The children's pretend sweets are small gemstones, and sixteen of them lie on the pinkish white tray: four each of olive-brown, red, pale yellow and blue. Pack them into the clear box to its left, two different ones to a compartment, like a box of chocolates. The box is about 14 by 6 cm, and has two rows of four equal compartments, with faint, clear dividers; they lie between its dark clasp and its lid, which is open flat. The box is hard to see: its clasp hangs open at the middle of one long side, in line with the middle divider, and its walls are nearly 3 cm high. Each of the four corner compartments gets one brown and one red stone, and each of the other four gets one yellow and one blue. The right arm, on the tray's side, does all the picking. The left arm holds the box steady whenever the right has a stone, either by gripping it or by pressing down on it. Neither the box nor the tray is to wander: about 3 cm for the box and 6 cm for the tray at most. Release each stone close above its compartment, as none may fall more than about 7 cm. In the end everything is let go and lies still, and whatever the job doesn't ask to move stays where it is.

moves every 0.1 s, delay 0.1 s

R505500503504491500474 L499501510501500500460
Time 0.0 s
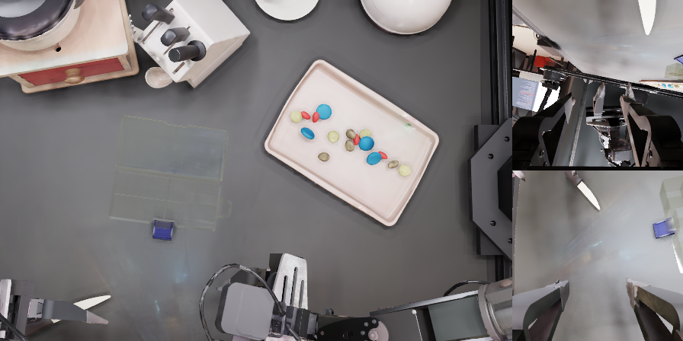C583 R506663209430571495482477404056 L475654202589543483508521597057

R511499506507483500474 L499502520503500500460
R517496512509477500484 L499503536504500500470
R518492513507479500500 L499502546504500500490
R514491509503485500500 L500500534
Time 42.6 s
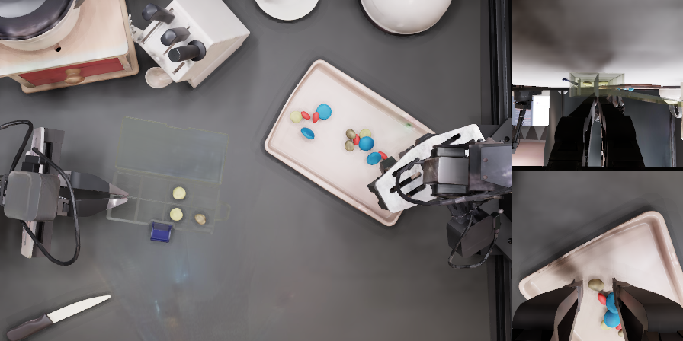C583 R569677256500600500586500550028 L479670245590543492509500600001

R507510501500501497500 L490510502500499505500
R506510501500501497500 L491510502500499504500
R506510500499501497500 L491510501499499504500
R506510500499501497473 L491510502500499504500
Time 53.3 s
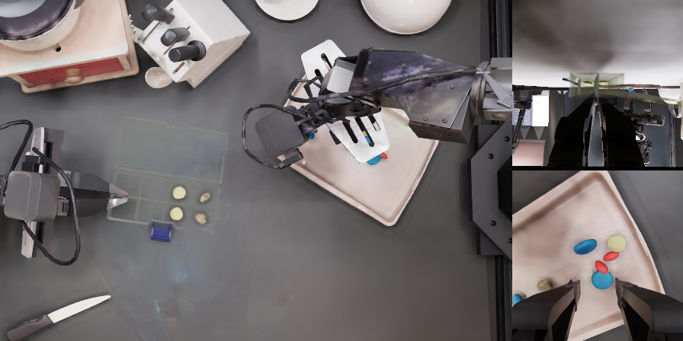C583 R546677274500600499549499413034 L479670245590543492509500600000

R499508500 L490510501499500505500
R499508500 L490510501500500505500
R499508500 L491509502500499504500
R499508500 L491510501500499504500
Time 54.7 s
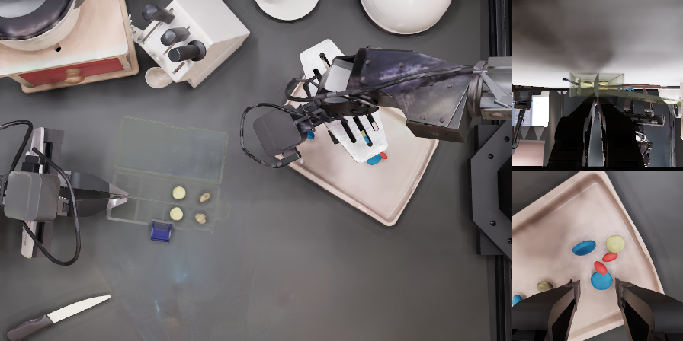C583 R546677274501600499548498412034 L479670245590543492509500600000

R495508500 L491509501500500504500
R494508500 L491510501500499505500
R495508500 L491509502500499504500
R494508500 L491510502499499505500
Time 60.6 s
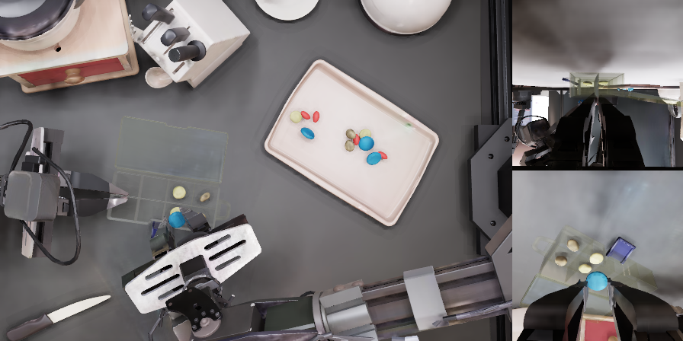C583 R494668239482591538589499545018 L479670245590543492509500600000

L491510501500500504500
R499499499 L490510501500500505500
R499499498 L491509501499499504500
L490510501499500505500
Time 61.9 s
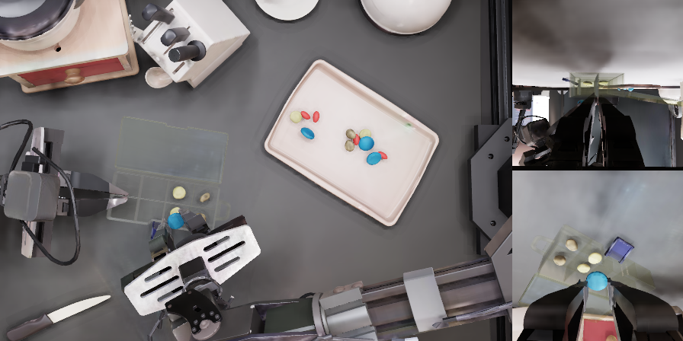C583 R493668238482591538589499546019 L479670245590543492509500600000

R500500501500500500508 L491509501499499504500
L491510502500499504500
L491510501500499504500
L490510501499499505500
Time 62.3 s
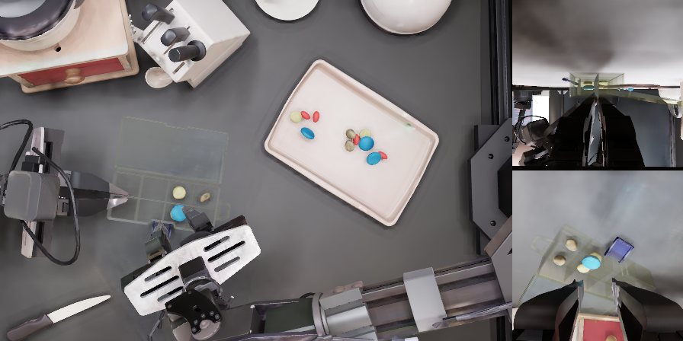C583 R493668238482591538589499546027 L479670245590543492509500600000

R508496504499499500500 L491509501499499504500
R518493507498499499500 L491510501500500505500
R532488514496497497500 L491509501500500504500
R541485517493494496500 L490510501499500505500
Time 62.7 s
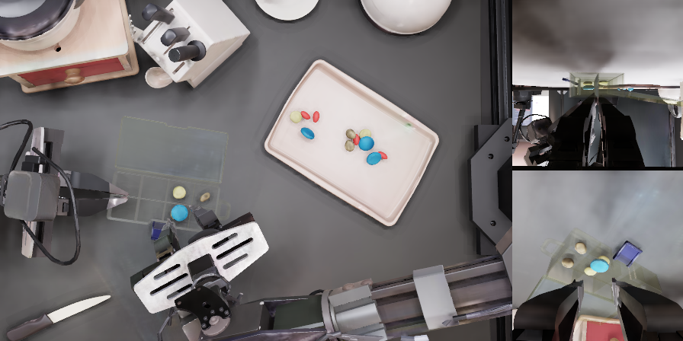C583 R497668239483591537588497548027 L479670245590543492509500600000

R550489524491493494500 L491510501500500505500
R557494528490492493500 L491510501500499504500
R561498529489492492500 L491510501499499504500
R562500528488492492500 L491510501499499504500
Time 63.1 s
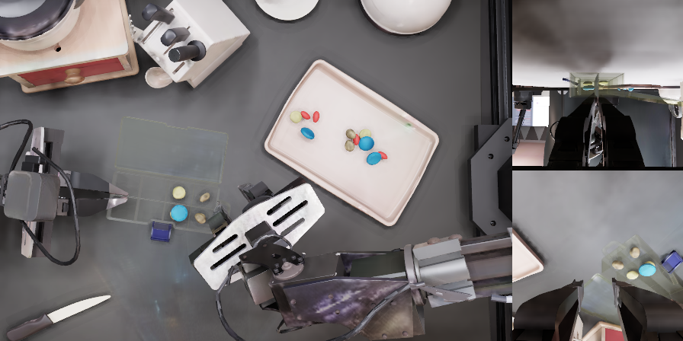C583 R514664246486596525581496559027 L479670245590543492509500600000

R557505525488492492500 L491509502499499504500
R551509521488492491500 L490510501500500505500
R540512516489493491500 L490510501500499505500
R532511511489494492500 L490510501500499505500
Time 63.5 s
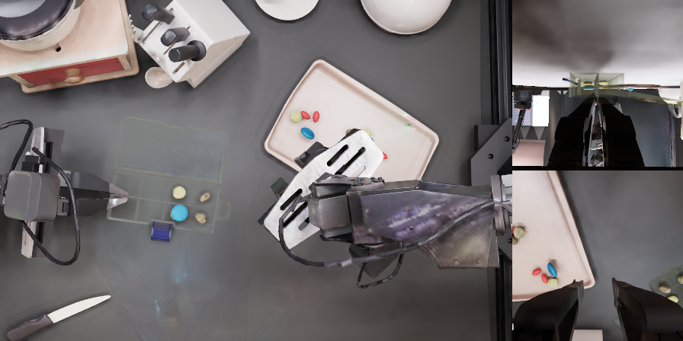C583 R532665253493599511571498570027 L479670245590543492509500600000

R523510507491495493500 L491510501499499504500
R519509506493497494500 L491510502499499504500
R513506504496499496500 L491510501499499504500
R509504502498501497500 L491509502500499504500
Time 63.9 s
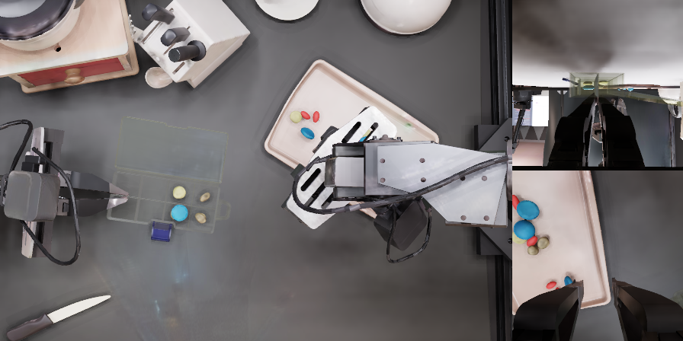C583 R538667256499600501566500576027 L479670245590543492509500600000

R507503501 L491510501500500505500
R506503501 L491510501499500505500
R506504501 L490510501499499505500
R506504501 L490510501499499505500
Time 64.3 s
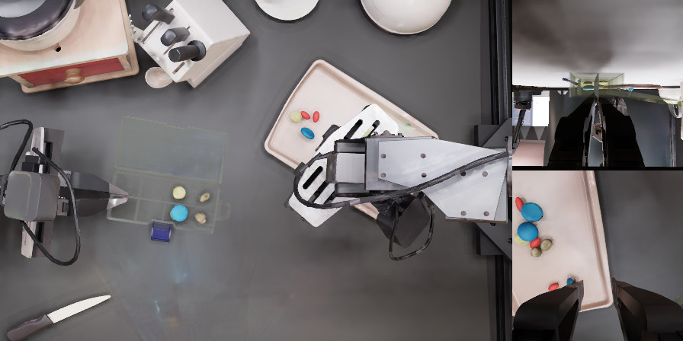C583 R538667256500600501565500576027 L479670245590543492509500600000

R504503502 L491510501500499504500
R504503502 L491510502499499504500
R505503502 L491510501499499504500
R504503502 L491509501499499504500
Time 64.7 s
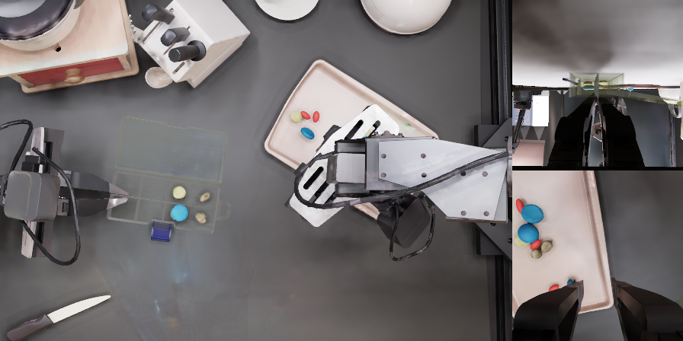C583 R539668256500600500565500576027 L479670245590543492509500600000

R504502502 L490510501500500505500
R504502502 L490510502500499505500
R504502502 L490510501499499505500
R504502502 L491510502499499504500
R504502502 L491510502500499504500
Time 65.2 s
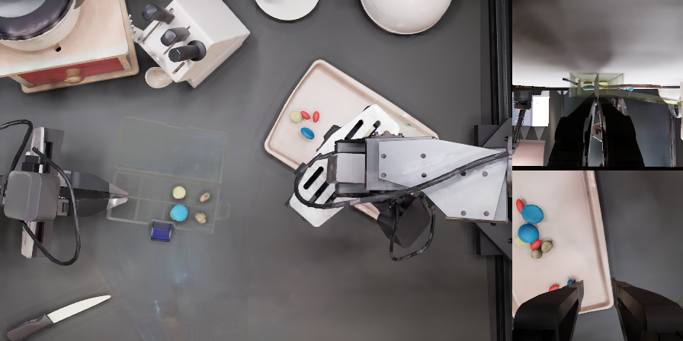C583 R539668256500600500565500576027 L479670245590543492509500600000

R504502501 L491509501500499504500
R504502501 L490510500499500505500
R504502502 L490510501500500505500
R504506508499500499494 L490510501500499505500
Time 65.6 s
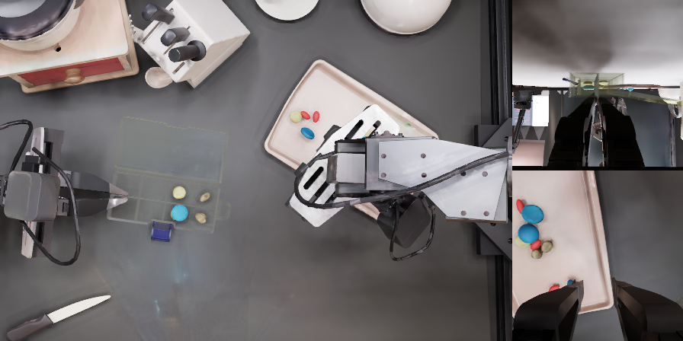C583 R539668256500600500565500576027 L479670245590543492509500600000

R504508513499499499494 L490510501499499505500
R504512523500498499500 L491510501499499504500
R505516528500497498500 L490510502500499504500
R505522525499497497500 L490510501500500504500
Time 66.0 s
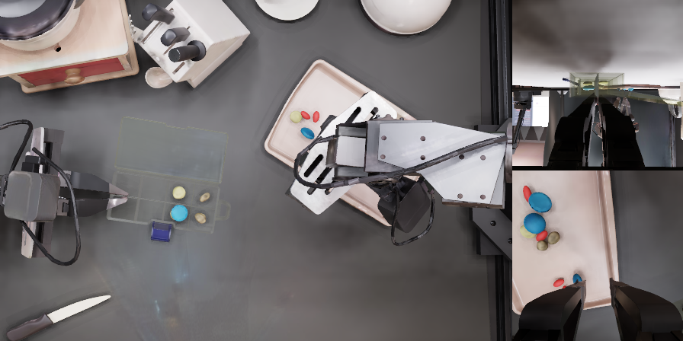C583 R539669260499600500562501578022 L479670245590543492509500600000

R505527520499497497500 L491510501499499505500
R504525510 L490510501499499505500
R505522504 L491509502499499504500
R505517501 L490510502500499504500
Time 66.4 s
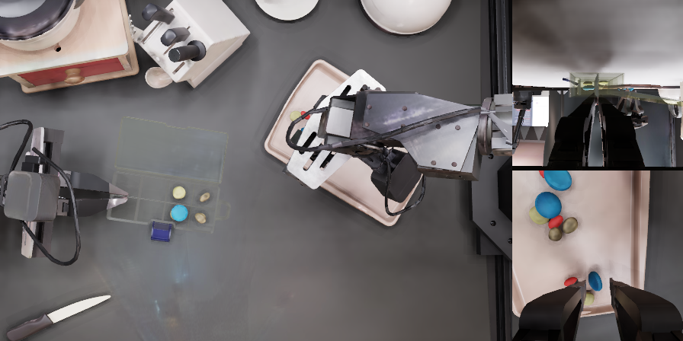C583 R538676266500600500559500580022 L479670245590543492509500600000

R506514501 L491510502500499504500
R506510501 L491510501499499504500
R506510501 L491510501499500505500
R505509501 L490510501499499505500
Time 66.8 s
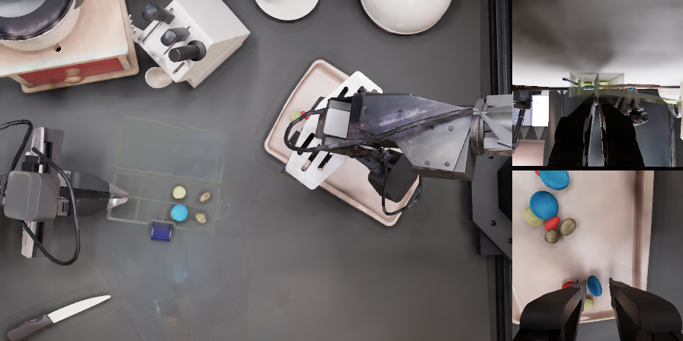C583 R538677266500600500559500581021 L479670245590543492509500600000

R505509501 L490511501500500505500
R506509501 L491510501500500504500
R506509501 L490510502499499505500
R505509502 L491510501499499504500
R506509501 L491510501500499504500
R506509501 L491510501500499504500
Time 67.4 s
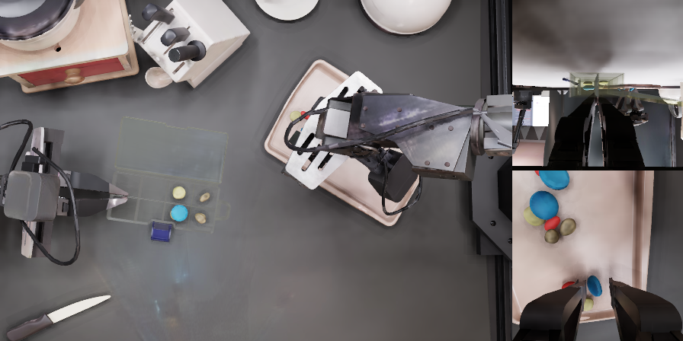C583 R538677266500600500559500581021 L479670245590543492509500600000

R506509501 L491510501499500505500
R506509501 L490509501500500505500
R506509501 L490510501500500505500
R506509502 L491510502500499504500
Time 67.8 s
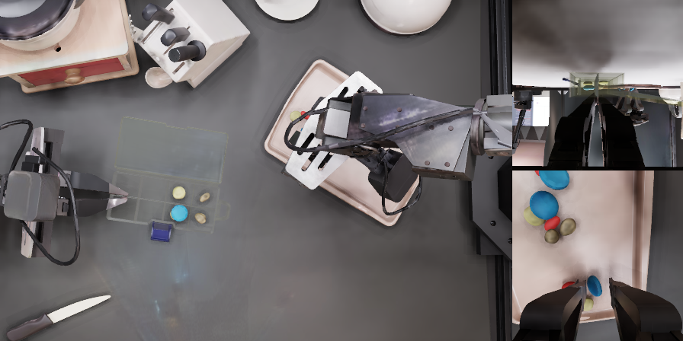C583 R538677266500600500559500581021 L479670245590543492509500600000

R506509501 L491510502499499504500
R505509501 L491510502499499504500
R506509501 L490510501499499505500
R506509501 L491509501500499504500
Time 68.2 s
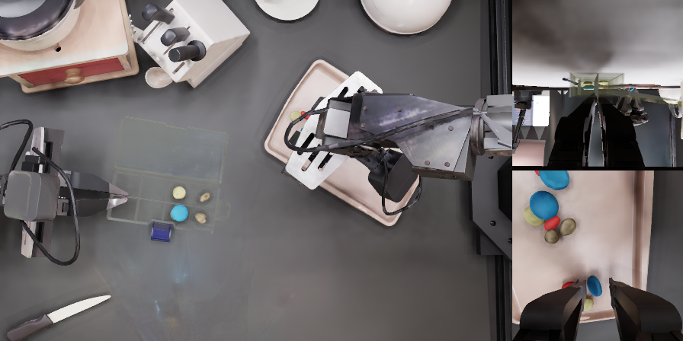C583 R538677266500600500559500581021 L479670245590543492509500600000

R505509501 L491510502500499505500
R506509502 L491510502499499505500
R505509501 L490510501499499505500
R506509501 L491510502500499504500
R506509501 L491510501500499504500
R505509501500501498479 L491510502499499504500
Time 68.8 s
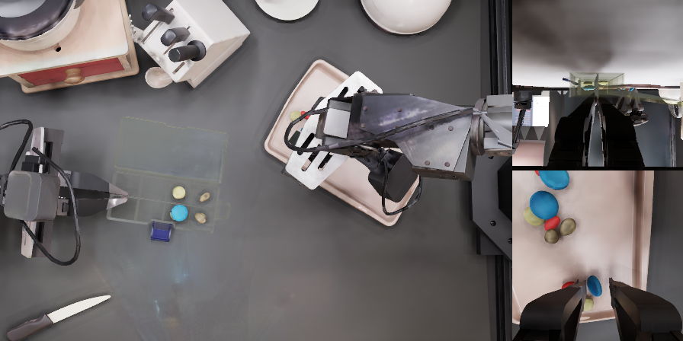C583 R538677266500600500559500581021 L479670245590543492509500600000

R505509501500501498479 L491510501499499504500
R508510503500501497488 L491509502499499504500
R508510503500501497488 L490510501500500505500
R508509503500501497488 L490510502500499505500
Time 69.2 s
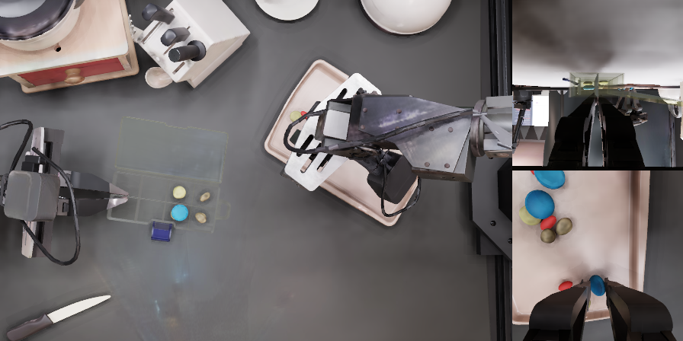C583 R538677266499600499559501581013 L479670245590543492509500600000

R508501503500501497490 L490510501500499505500
R508493503500501497490 L491510502499499504500
R502479500501502498490 L491510502499499504500
R494467497502503500490 L490510501500499505500
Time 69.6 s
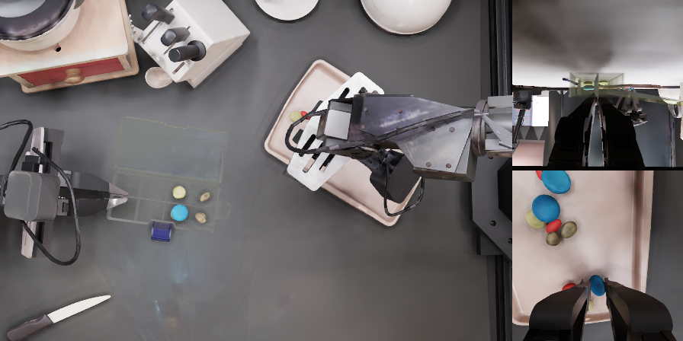C583 R539676266501600500559500581013 L479670245590543492509500600000

R473466488505507504490 L491510501500500505500
R457470478507509506490 L490510501500500505500
R444481471509511508490 L490510502499499504500
R442492470510512508490 L491510501499500504500
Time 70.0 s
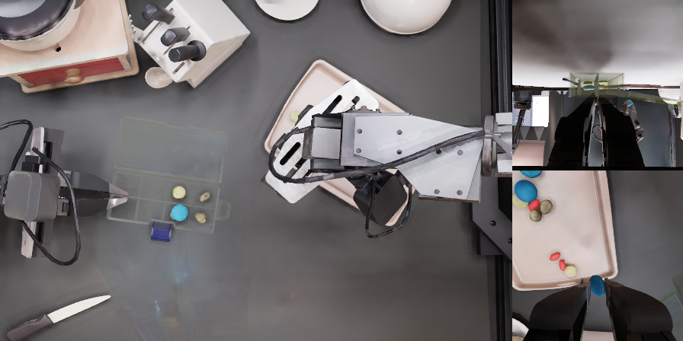C583 R529665262496600506568498574013 L479670245590543492509500600000

R439498470511513509490 L491510501499499504500
R438498470512513510490 L491510501500499505500
R445500474512513510490 L491510501500499505500
R454504477512512509490 L491510501499499505500
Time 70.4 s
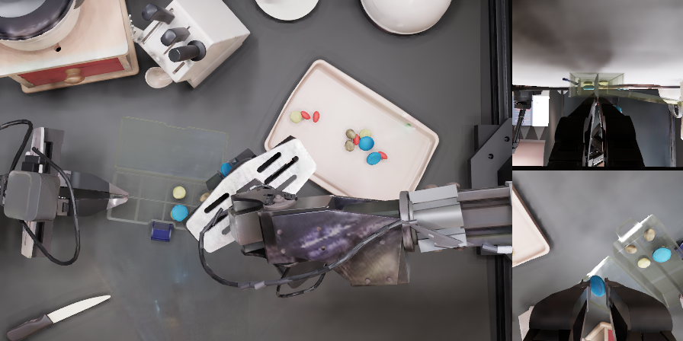C583 R508664252488597521580497560013 L479670245590543492509500600000

R467507484511511508490 L491510502499499504500
R477511490510511508490 L491510502500499504500
R485509495506507506490 L491509501500499504500
R488506496504503503490 L491509501500500504500
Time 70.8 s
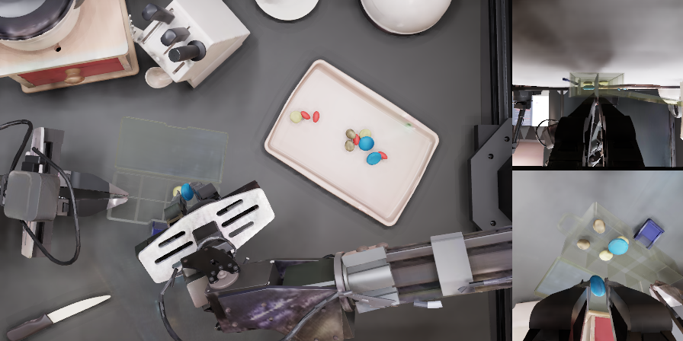C583 R497667247483592535588498548013 L479670245590543492509500600000

R492503499 L491510501499500505500
R496500499 L490510501499499505500
R498497499 L491510501500499504500
R498498499 L491510501500499504500
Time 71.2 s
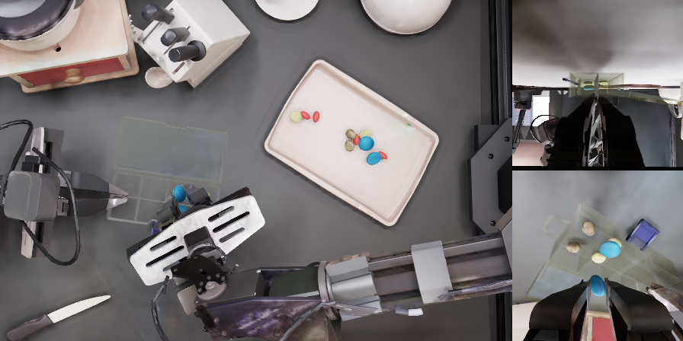C583 R495669246483591537589498546013 L479670245590543492509500600000

R498498498 L491510502499499505500
R499499498 L490510501499500505500
L490510501500500505500
R499499498 L491510501500500504500
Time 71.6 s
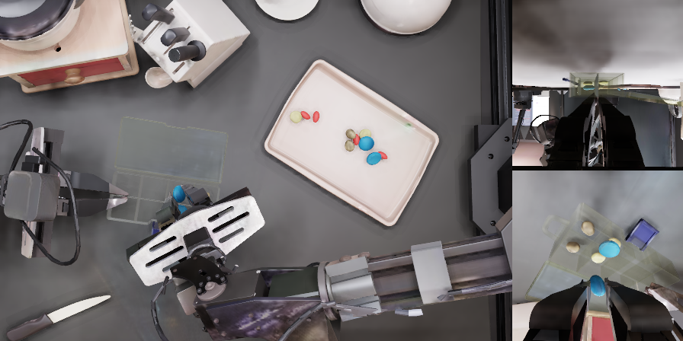C583 R495669246483591538589498546013 L479670245590543492509500600000

L491510502499499504500
R499499499 L491510501499499504500
L491509501500499504500
R499499499 L491510502500499505500
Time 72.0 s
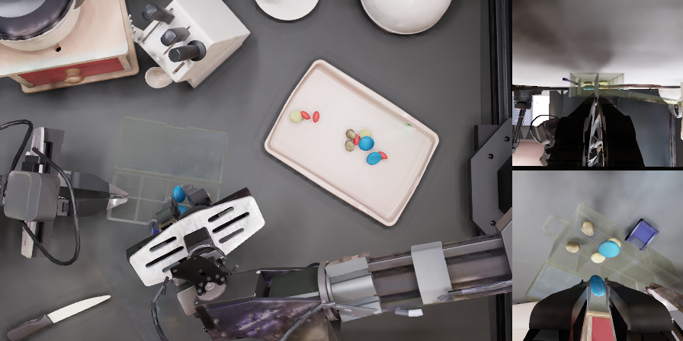C583 R495669246483591538589498546013 L479670245590543492509500600000

L490510502500499505500
R499499498 L491510502500499504500
L490510502499499504500
L491509501499500504500
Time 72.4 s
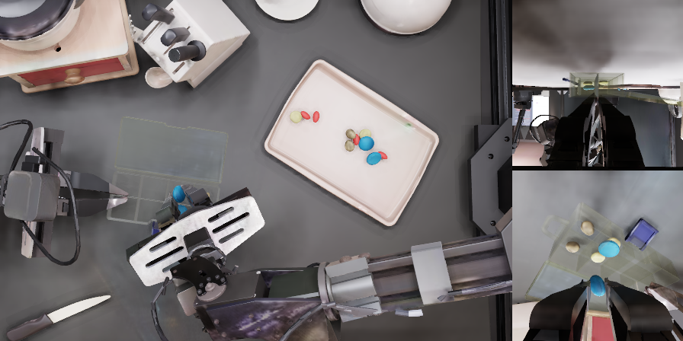C583 R495668246482591538589498546013 L479670245590543492509500600000

L491509502500499504500
L491510501500499505500
L490510501500499505500
R500499500500500501515 L490511501499499505500
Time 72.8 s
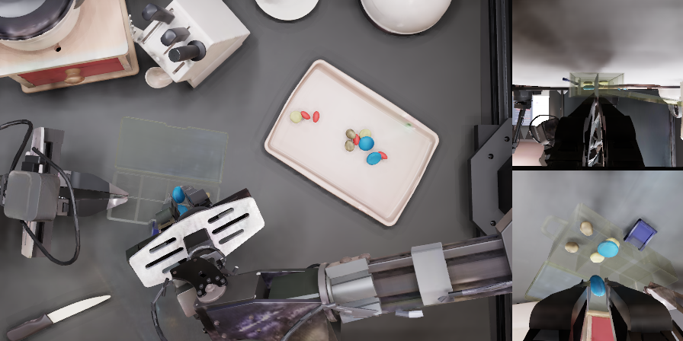C583 R495668246482591538589498546013 L479670245590543492509500600000

R500499499500500501515 L491510502499499504500
R500500500500500500512 L490510501500500505500
L490510501500500505500
L490511501500500505500
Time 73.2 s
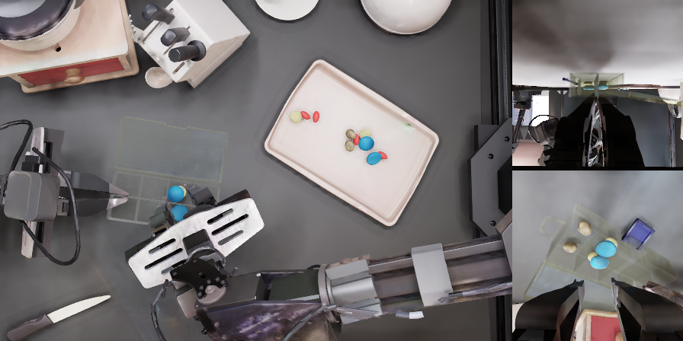C583 R494668246482591538589499546026 L479670245590543492509500600000

L491509502499499504500
L491510501499499504500
R513497501499501500500 L491510501500500504500
R524494502498503499500 L491510501500500504500
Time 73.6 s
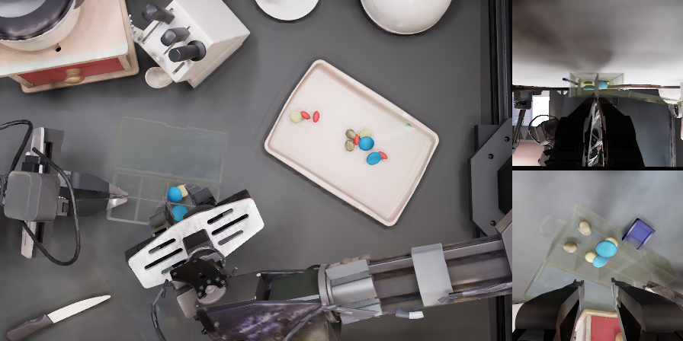C583 R495669246482591538589499546026 L479670245590543492509500600000

R541489503495508500500 L491510501499499504500
R553487503492512500500 L491509501499499504500
R565492503489516499500 L490510501499499505500
R573498505487518499500 L491509502500499505500
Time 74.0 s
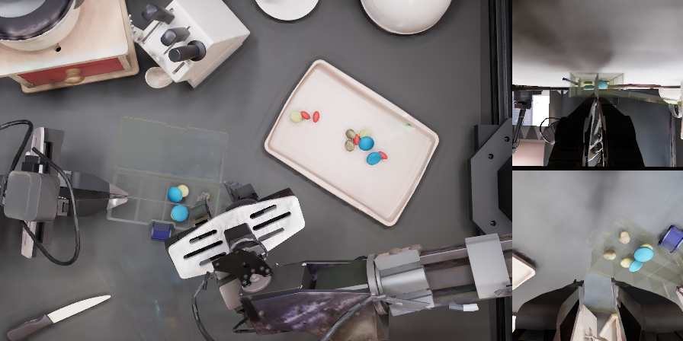C583 R509666247487593534593500536026 L479670245590543492509500600000

R577503507486520499500 L490511502500499505500
R577506508486522498500 L490511502499499505500
R570509508486523497500 L491510502499499504500
R564512507486522497500 L491510502499499504500
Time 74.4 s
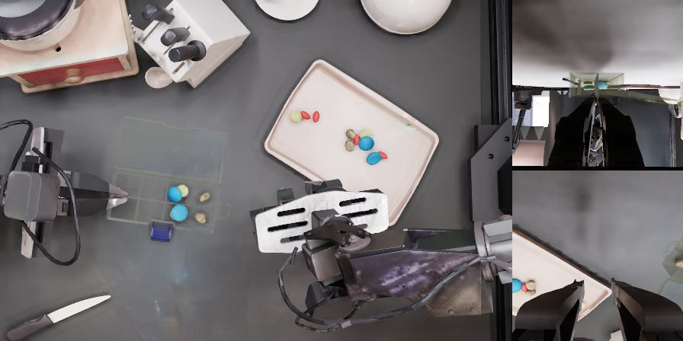C583 R535666247494598520599503513026 L479670245590543492509500600000

R550513505486521498500 L491510501500499504500
R538513504487520498500 L491510501500500504500
R526511503490517498500 L491509501499499504500
R520509502492513497500 L491509502499499504500
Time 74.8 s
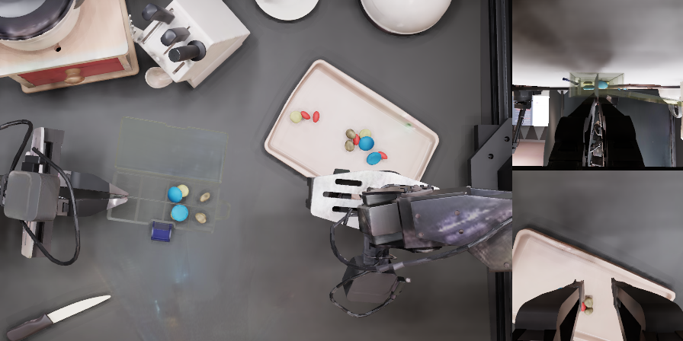C583 R550669249498600505599502489026 L479670245590543492509500600000

R513507501495508498500 L491510501499499505500
R509505502498504498500 L491510501500499505500
R505504501 L491510501500499505500
R504503501 L491510502499499504500
